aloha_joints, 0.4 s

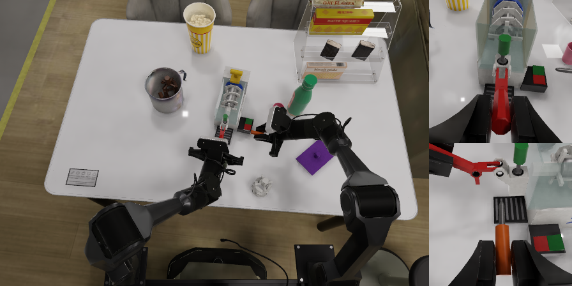R joints 5 113 -78 59 54 -102, 403 -91 127, 16 75 -65, 98 -21 0, 11. L joints -55 105 -56 -76 -35 45, 361 35 137, 87 -14 -47, -14 -99 2, 13. Camera 13 40 978, 38 1 -92, 6 -100 1
[-0.955, 1.835, -0.972, -1.328, -0.614, 0.785, 0.15, 0.086, 1.964, -1.363, 1.036, 0.934, -1.783, 0.13]

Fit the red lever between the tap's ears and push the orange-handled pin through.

[-0.904, 1.861, -1.021, -1.301, -0.551, 0.816, 0.00, 0.148, 2.003, -1.398, 1.051, 0.867, -1.761, 0.00]
